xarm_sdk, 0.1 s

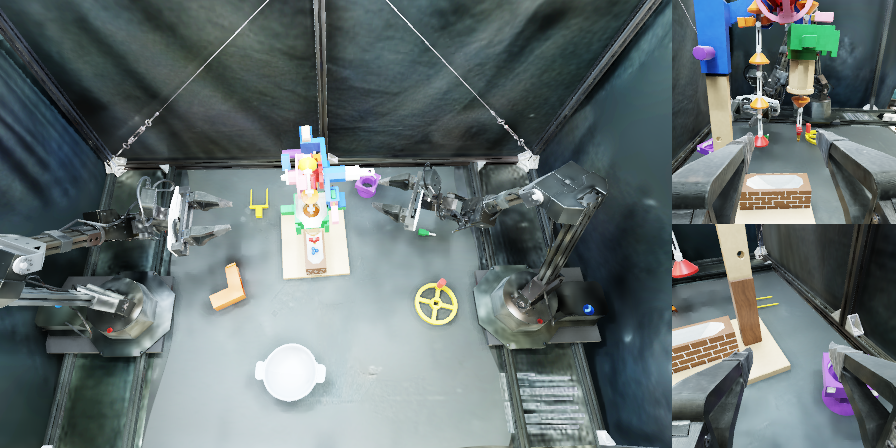R 266 -140 120, 32 94 -11, 95 -32 -3, 58. L 148 205 243, 3 -98 19, -100 -2 5, 48. Camera -251 -6 1043, 43 -2 -90, -2 -100 2
right.set_servo_cartesian([266.4, -139.9, 120.0, -166.4, -83.5, 57.8])
right.set_gripper_position(808)
left.set_servo_cartesian([148.0, 204.7, 242.7, 15.5, -78.9, 76.2])
left.set_gripper_position(672)

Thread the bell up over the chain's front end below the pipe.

right.set_servo_cartesian([288.6, -159.2, 89.5, -172.6, -78.9, 60.0])
right.set_gripper_position(823)
left.set_servo_cartesian([148.0, 204.7, 242.8, 15.4, -78.9, 76.4])
left.set_gripper_position(676)
